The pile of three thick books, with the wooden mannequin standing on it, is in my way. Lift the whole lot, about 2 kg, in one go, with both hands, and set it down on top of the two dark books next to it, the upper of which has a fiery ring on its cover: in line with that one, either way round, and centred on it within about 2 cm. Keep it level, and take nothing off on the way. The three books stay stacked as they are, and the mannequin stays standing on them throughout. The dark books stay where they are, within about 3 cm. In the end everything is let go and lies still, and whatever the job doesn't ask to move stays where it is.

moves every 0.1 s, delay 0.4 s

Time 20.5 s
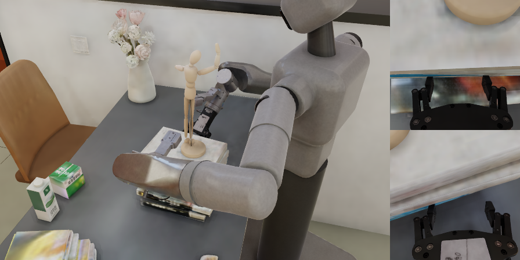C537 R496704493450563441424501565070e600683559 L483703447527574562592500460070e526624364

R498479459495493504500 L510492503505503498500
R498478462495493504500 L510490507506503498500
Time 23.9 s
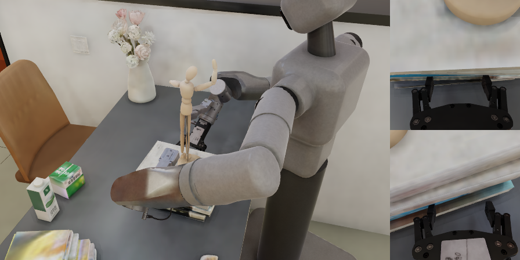C537 R492708482453564439421500561070e593682556 L482709435524574563593500464070e525614365

R501500497 L502500502
R501500497 L502500502
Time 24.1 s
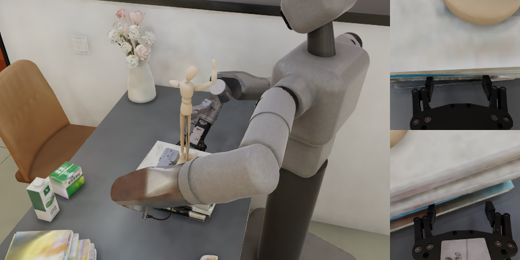C537 R492708482453564439421500561070e593682556 L482709435524574563593500464070e524613366

R503500502 L500499497
R506500507 L498499491
R507494515 L494494485
R507487519 L491490480
R506476522 L489478478
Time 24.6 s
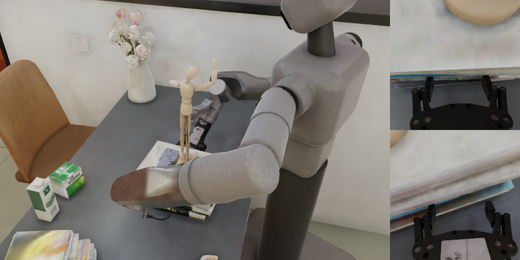C537 R492708482453564439421500561070e593682556 L482709435524574563593500464070e524613366

R506468522 L488469478e510484500
R502477514 L490479486e505486501
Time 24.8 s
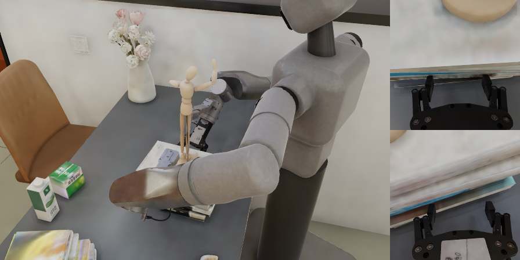C537 R494708484454564439420501560070e595681558 L482708433525573563593500463070e524613366

R499492506 L496496492
L500500498
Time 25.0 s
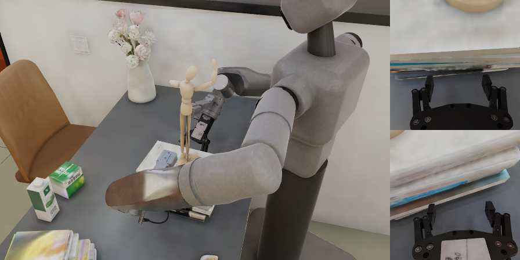C537 R496705487454564438420501560070e596680561 L481705430526573563593499463070e526612365

L499500498
L499500498
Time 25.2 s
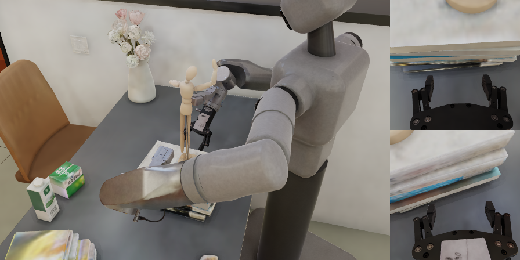C537 R497700491454564439420501561070e597678563 L479699426525573564593500463070e527610365

hold
hold
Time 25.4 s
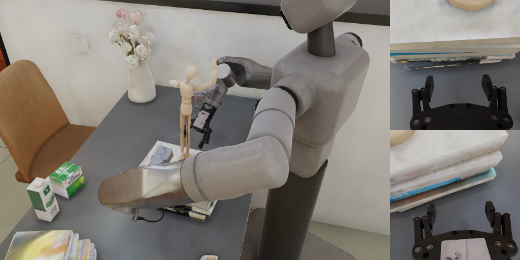C537 R496699492453564439421500561070e597678564 L479699425525573563593500463070e528609365

hold
hold
hold
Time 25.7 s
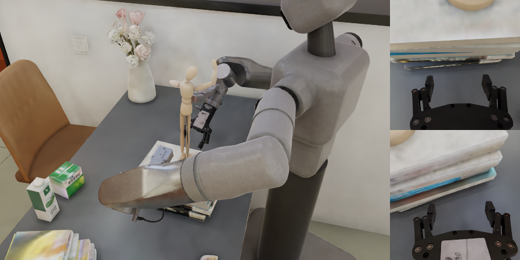C537 R497699492454564439420500561070e597678564 L479699425525573563593500463070e528609365

hold
hold
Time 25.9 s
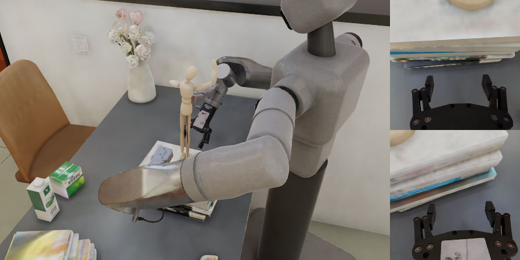C537 R497699492454564439420500561070e597678564 L479699425525574563593500463070e528609365

hold
hold
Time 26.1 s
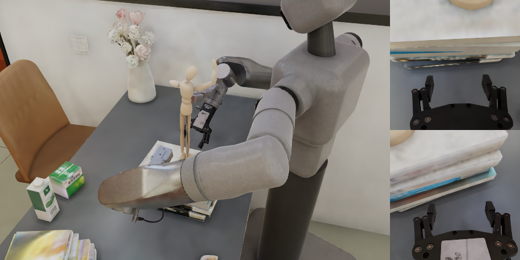C537 R497699492454564439420501561070e597678564 L479699425525574563593500463070e528609365

hold
hold
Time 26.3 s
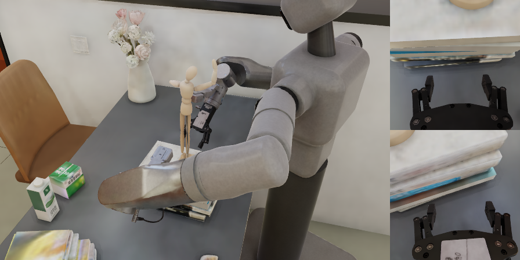C537 R496699492454564439421501561070e597678564 L479699425525574563593500463070e528609365

hold
hold
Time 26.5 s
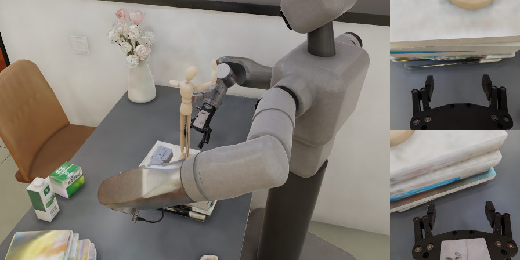C537 R496699492454564439421501561070e597678564 L479699425525574563593500463070e528609365

hold
hold
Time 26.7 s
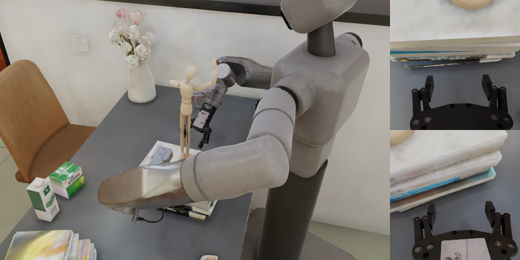C537 R496699492454564439421501561070e597678564 L479699425525574563593500463070e528609365

hold
hold
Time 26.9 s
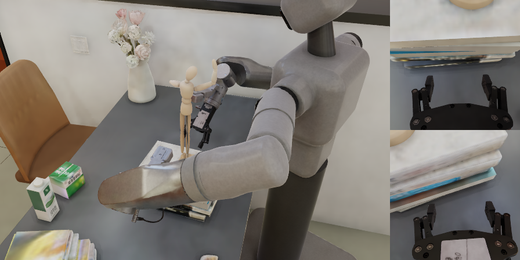C537 R496699492454564439421501561070e597678564 L479699425525574563593500463070e528609365

done
